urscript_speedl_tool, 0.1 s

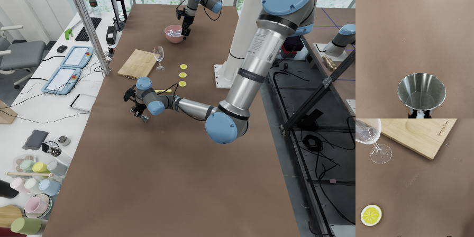R 47 824 1347, -25 97 -5, -20 0 98, 60. L -239 947 674, -24 97 7, 35 2 94, 18. Camera 1015, 0 83 56, 100 0 0

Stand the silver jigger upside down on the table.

speedl(in_tool([0.000, 0.000, 0.000, 0.00, 0.00, 0.00]), a=5) # right
rq_move(80) # right
speedl(in_tool([0.004, 0.004, 0.038, 0.03, -0.98, 0.40]), a=5) # left
rq_move(254) # left
